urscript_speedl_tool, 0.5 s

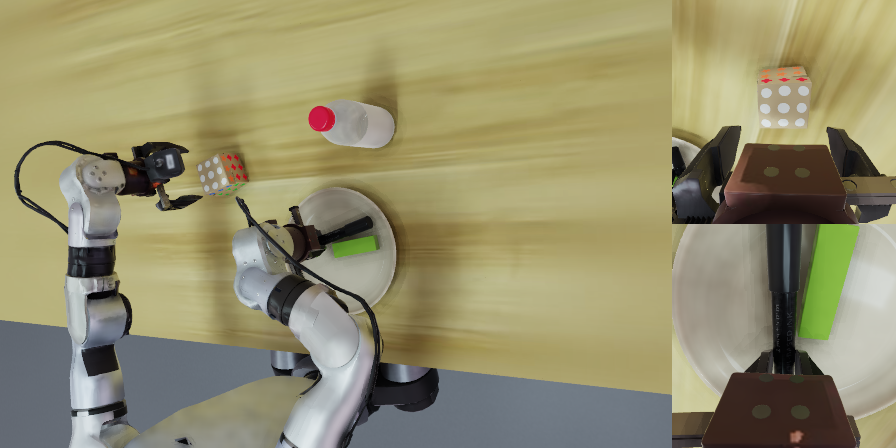R -460 761 -103, -7 100 -4, 37 -1 -93, 15. L -650 680 0, 13 99 4, -37 1 93, 74. Camera 785, -49 87 -9, 87 49 0

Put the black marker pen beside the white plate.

speedl(in_tool([-0.006, -0.001, -0.068, 0.00, 0.00, 0.00]), a=5) # right
rq_move(248) # right
speedl(in_tool([0.000, 0.000, 0.000, 0.00, 0.00, 0.00]), a=5) # left
rq_move(30) # left
